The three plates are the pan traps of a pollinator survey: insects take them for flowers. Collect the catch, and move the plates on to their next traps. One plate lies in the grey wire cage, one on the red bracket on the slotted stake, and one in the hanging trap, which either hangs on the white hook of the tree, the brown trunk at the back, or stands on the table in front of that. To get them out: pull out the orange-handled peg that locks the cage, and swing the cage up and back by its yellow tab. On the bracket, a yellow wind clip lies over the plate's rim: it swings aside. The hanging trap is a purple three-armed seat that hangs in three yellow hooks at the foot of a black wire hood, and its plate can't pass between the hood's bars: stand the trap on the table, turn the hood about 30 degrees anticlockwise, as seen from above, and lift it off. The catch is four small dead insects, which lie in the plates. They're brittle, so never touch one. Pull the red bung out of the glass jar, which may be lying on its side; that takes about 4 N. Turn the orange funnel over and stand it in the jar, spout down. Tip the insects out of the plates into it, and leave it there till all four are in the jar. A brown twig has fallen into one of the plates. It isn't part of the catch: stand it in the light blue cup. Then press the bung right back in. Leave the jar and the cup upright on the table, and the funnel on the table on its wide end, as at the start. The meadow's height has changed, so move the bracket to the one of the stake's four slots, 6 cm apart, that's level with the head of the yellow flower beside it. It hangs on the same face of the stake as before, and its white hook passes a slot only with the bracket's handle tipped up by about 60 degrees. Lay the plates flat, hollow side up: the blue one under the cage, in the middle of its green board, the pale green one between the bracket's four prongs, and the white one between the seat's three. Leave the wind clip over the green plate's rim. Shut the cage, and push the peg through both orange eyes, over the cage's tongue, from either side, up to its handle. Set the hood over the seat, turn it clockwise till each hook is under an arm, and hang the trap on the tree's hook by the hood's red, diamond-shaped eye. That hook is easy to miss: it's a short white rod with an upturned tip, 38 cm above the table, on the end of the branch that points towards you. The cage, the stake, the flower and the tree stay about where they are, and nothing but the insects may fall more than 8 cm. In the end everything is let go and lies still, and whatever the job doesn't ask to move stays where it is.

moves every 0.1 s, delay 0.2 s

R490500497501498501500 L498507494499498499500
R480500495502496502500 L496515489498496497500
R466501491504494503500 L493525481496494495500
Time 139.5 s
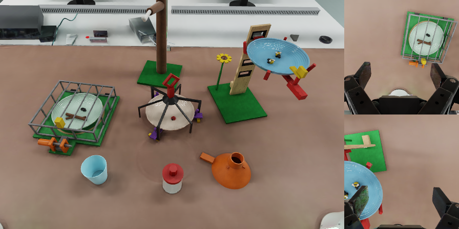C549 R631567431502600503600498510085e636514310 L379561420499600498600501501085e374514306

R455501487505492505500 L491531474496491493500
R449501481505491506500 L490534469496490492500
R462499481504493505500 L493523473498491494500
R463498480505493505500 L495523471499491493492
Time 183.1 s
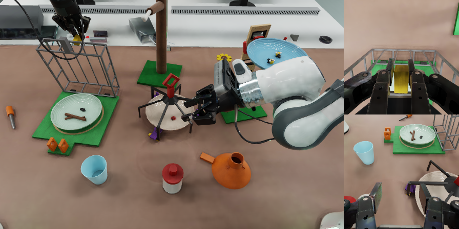C549 R517625364419558512514500599052e650527336 L419616449500598521599502488021e385522323

L507517524497502498490
L507517522497502498490
L507516521497502498490
L506515517497502498490
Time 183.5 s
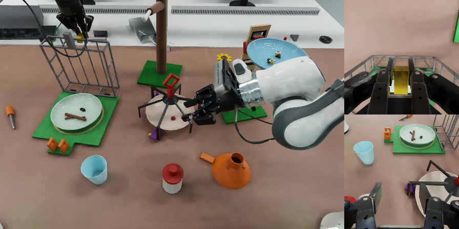C549 R517625364419558512514500599052e650527336 L420618454500598521599502488021e386526328

L506515516497502498490
L506515515497502498490
L506515515497502498490
L506516516497502498490
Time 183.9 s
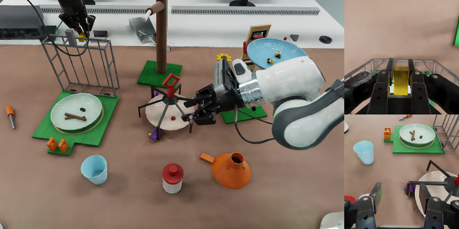C549 R517625364419558512514499599052e650527336 L421619457500598521599502488021e387528331

L506515514497502498490
L506514512497501498490
L505512509498501497490
L505511507498502497490
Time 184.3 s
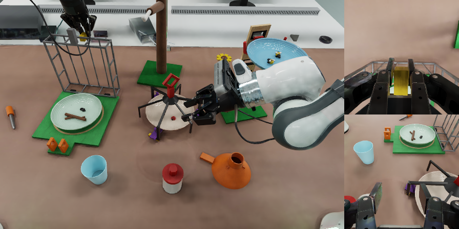C549 R517625364419558512514499599052e650527336 L421621460500598521599502488021e388530333

L504511506497502498490
L504511506498502498490
L504511506498502498490
L504511506498502498490
L504511506498502498490
L504511506498502498490
L504510505498501498490
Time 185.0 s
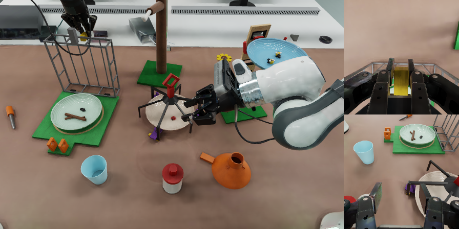C549 R517625364419558512514499599052e650527336 L421621461500598521599502487020e388531334

L504509503
L504508500
L503506497
L502505496
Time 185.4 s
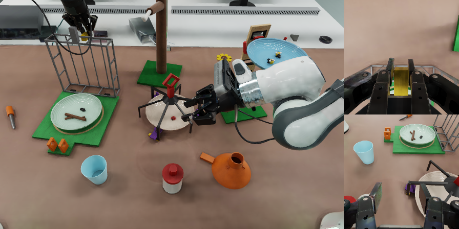C549 R517625364419558512514499599052e650527336 L422622463502598520599500487021e388532336

L502505495
L502505495
L502505495
L501504495
L501504495
L501504495
L501504494
L501504494
L500502497
L500499500500500500490
L500499500500500500532
L500499500500500500532
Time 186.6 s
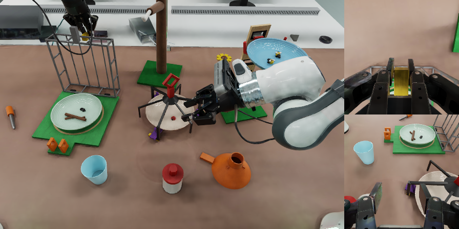C549 R517625364419558512514499599052e650527336 L422622463503598520599500487021e388533337

L500499500500500500532
L500498500500500500523
L502494500501501500510
L504491500
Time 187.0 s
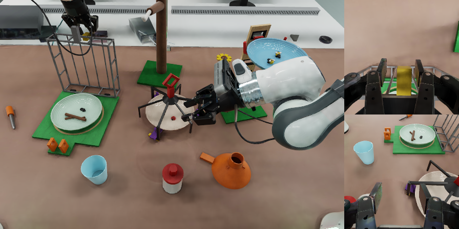C549 R517625364419558512514499599052e650527336 L421624463503598520599500487048e388534337

L504489500
L504489500
L504489500
L504489500
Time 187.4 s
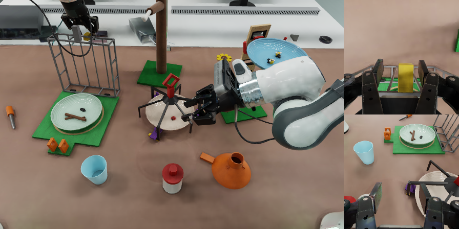C549 R517625364419558512514499599052e650527336 L421625463503598519599500487052e388534337

L504489500
L504490500
L503491499
L502493498
L500495497
L500496497
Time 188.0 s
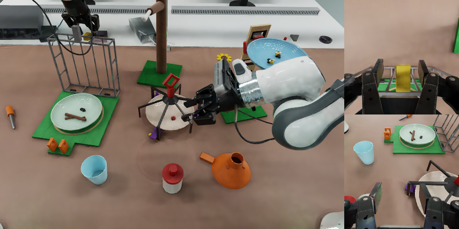C549 R517625364419558512514499599052e650527336 L422623464503598520599500487052e389534337

L500496497
L500496497
L500496497
L500496497
L500496497
L499498497
L499499497
L498501497
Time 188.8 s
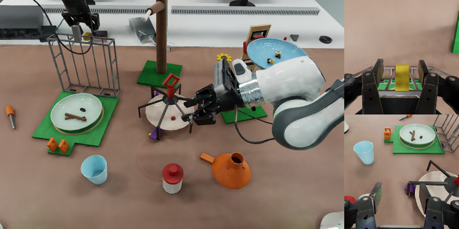C549 R517625364419558512514499599052e650527336 L422622464503598521599500486052e389534337

L498502497
L498502496
L498492495
L498482493
L497466490
L497453487499501500500
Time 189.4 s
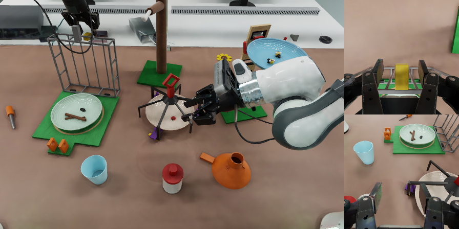C549 R517625364419558512514499599052e650527336 L422621464503598521599500486052e388533336

L496441480499508500500
L496434475500514499500
L496434469500519498500
L495437465501522497500
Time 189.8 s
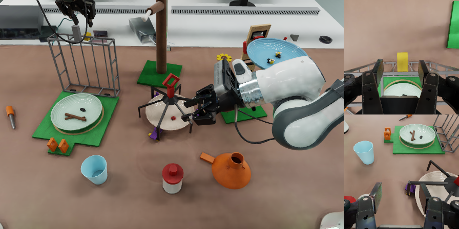C549 R517625364419558512514499599052e650527336 L422607461504598522598500482052e387528331

L494448461500525496493
L493459459500526496493
L493471458500526497491
L494479458501526497500
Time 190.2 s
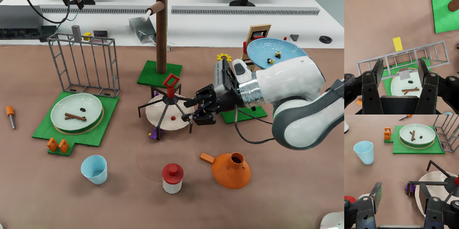C549 R517625364419558512514499599052e650527336 L421587452512597522591498459049e383521321

L495486458501526497500
L495490457501526497500
L494494457501526497500
L494497457501526497500
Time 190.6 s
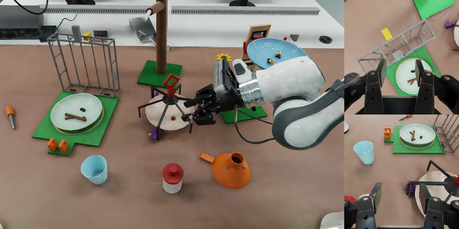C549 R517625364419558512514499599052e650527336 L420578442521596519576496435043e380516312

L494501457501526497493
L494504458502526497493
L493508458502526497491
L493512459502526497500
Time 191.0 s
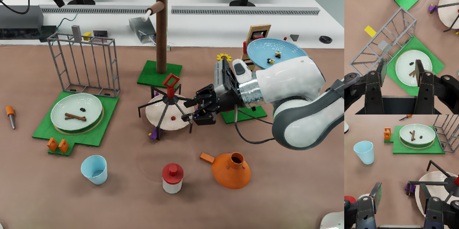C549 R517625364419558512514499599052e650527336 L419576430530595513554495416040e377514304

L492520458501525497500
L491527459501525497500
L492535462501523497495
L492540465501521497495
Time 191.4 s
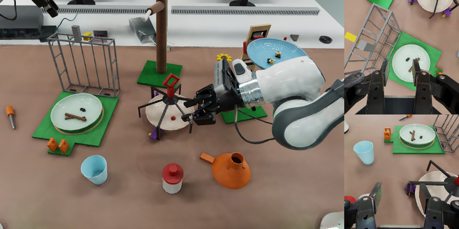C549 R517625364419558512514499599052e650527336 L418580419535593506528495404034e376512297

L493538470501518498495
L495540476502514498500
L496541481503512498500
L497544483503511498500
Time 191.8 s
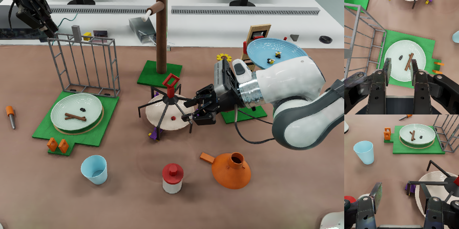C549 R517625364419558512514499599052e650527336 L416591409539592497505495400029e375511294

L497534487502507499500
L497535489502506499500
L498536491502506499500
L498542491502507499500
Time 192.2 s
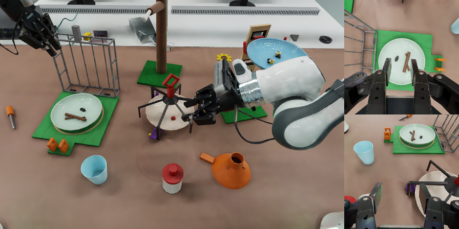C549 R517625364419558512514499599052e650527336 L416603404540591493493496400029e375511293

L499536494502505500500
L499539496502504500500
L500542498501504499500
L500548498501505499500
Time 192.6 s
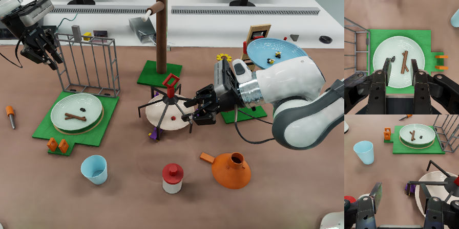C549 R517625364419558512514499599052e650527336 L415614400540591492486497401029e375511294

L500541500501504500500
L500543500501504500500
L501544500501505500500
L501548499501505499500
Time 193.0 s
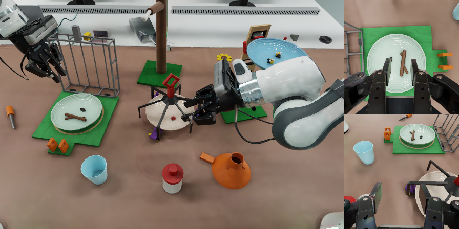C549 R517625364419558512514499599052e650527336 L414625397540591490481498402029e375512297

L501540500500504500500
L500543500500504500495
L501544500501504500495
L501549500501504500495
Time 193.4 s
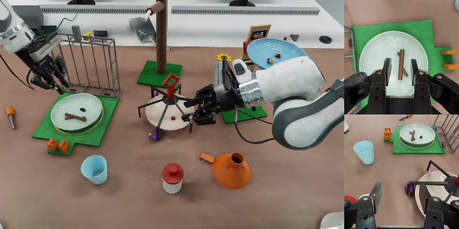C549 R517625364419558512514499599052e650527336 L414637395541591488476499403029e376513302

L501540500501503500500
L501538501
L502535502501502500500
L503533502
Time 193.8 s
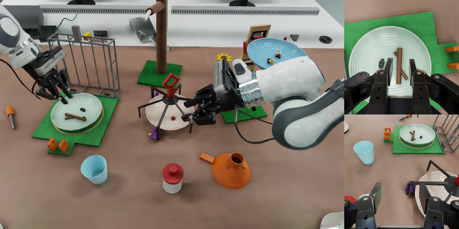C549 R517625364419558512514499599052e650527336 L414649394541590487472499404024e378515309

L503531502
L503526502
L504522503
L504519503
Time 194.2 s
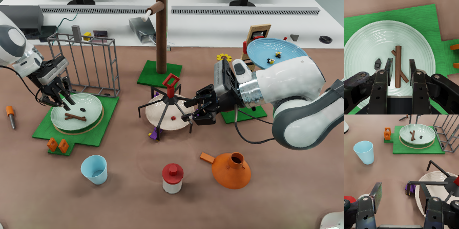C549 R517625364419558512514499599052e650527336 L413657393541590487470500404024e379517314

L505517504
L505516504
L505516504
L504516504
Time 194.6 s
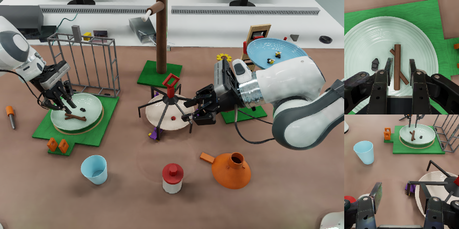C549 R517625364419558512514499599052e650527336 L413661393541590487470499405024e379518317

L504515504
L504512504
L505509504
L505507505
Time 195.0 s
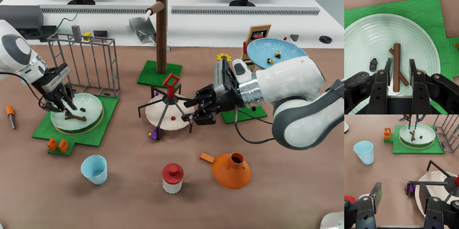C549 R517625364419558512514499599052e650527336 L413663393540590487470499405024e379519318

L505506505
L505506505
L505506505
L505506505
L504506504
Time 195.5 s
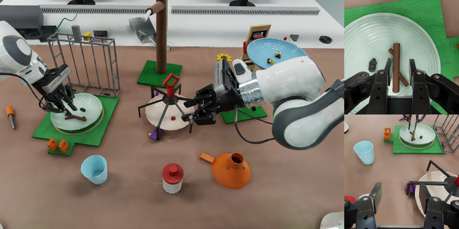C549 R517625364419558512514499599052e650527336 L413664393540591487470499405024e380519319

L502504504
L501502504
L500500504
L500500504
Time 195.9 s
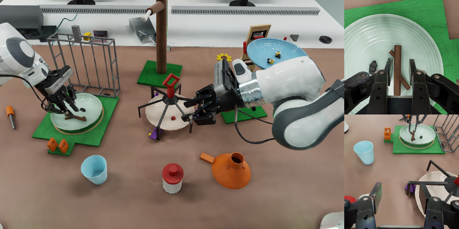C549 R517625364419558512514499599052e650527336 L414665393540591487470500405024e380520320

L499499504
L499500503
L499500503
L499500502
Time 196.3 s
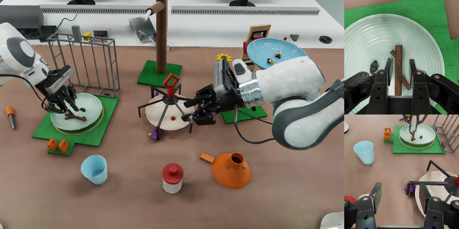C549 R517625364419558512514499599052e650527336 L415665394540591487470500405024e380520320

L499500502
L499500502
L499500502
L499500502
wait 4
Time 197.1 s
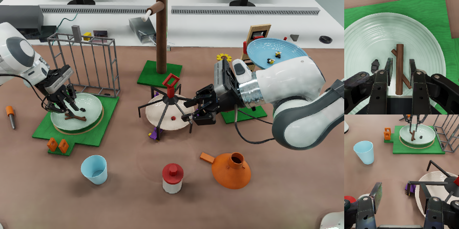C549 R517625364419558512514499599052e650527336 L414665394540591488470500404024e380520320

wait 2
L500503499
L500507499
L500511499
L500514500
L500511501
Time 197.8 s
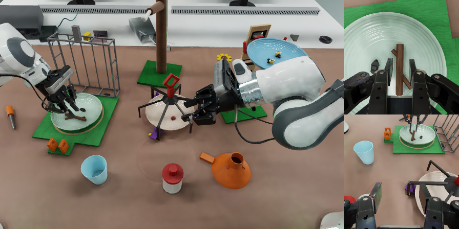C549 R517625364419558512514499599052e650527336 L414666394540591487470500405024e380521321

L500511502
L500510503
L499509503
L499509502
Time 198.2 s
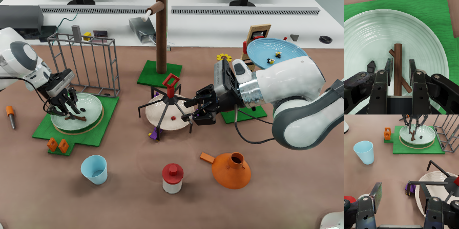C549 R517625364419558512514499599052e650527336 L414670393541590486470499405024e380522324

L499510502
L499509502
L499507502
L499504502
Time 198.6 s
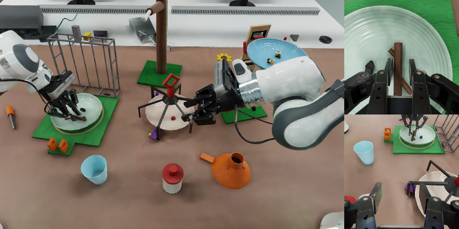C549 R517625364419558512514499599052e650527336 L414672394541590486470499405024e381523325

L499502502
L499501502
L499500502
L499500502
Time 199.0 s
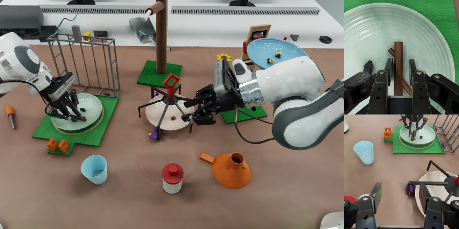C549 R517625364419558512514499599052e650527336 L414673394541590486470499405024e381524326

hold
hold
hold
hold
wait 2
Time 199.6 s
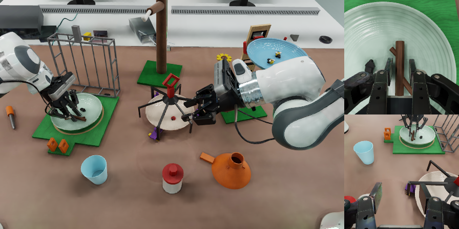C549 R517625364419558512514499599052e650527336 L414673394541590487470500405024e381524326

hold
L500501499500501500476
L500501499500501500476
L500501499500500500477
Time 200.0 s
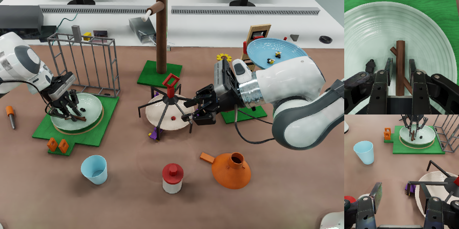C549 R517625364419558512514499599052e650527336 L414673394540591487470500405024e381524326

L500501499500500500488
L500501499500500500488
L500501499499500500488
L499501499
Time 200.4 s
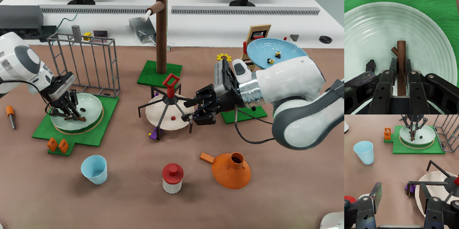C549 R517625364419558512514499599052e650527336 L414673395541591488470500405013e381524326

L499501499
L499501498
L500501498
L500493498
L500486498
L500474498
L500462498
L501447493498498502490
L500436487496495505490
L502443477492489509490
L504455466490484513490
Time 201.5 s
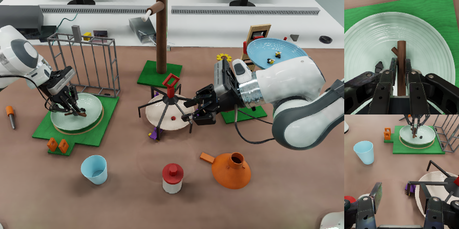C549 R517625364419558512514499599052e650527336 L416666396542590488471501404012e380521322

L506470458489481516490
L507480455488480517490
L508484456488479517490
L506485458488479517490
